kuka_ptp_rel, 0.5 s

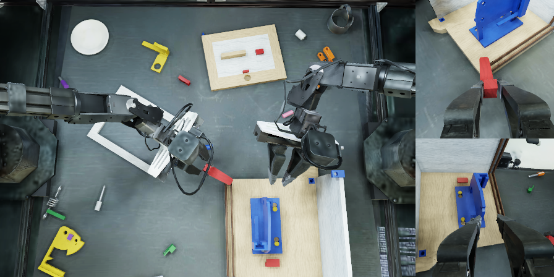R joints -22 -2 34 60 77 -136, -62 -135 172, -80 23 -55, 12 97 23, 18. L joints 10 9 35 -88 33 116, -31 7 102, -43 -68 -59, -85 53 1, 15. Camera -122 3 857, 20 0 -98, 1 -100 0

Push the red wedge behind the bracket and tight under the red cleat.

R: GRIP(18.2)
L: PTP_REL {A1 -29.37, A2 5.01, A3 -8.90, A4 -10.85, A5 -37.05, A6 -11.54}
L: GRIP(8.8)
